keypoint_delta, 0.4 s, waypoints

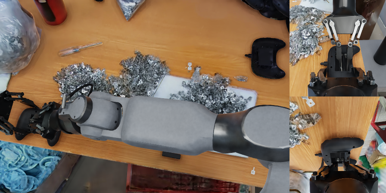R -298 1014 251, -70 71 13, -19 0 -98, 12. L -296 1028 261, 64 76 -11, -17 0 -99, 67. Camera 1038, 0 95 30, 100 0 0

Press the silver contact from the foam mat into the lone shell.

R500503500500499501500499501 L499500500502500508500500494
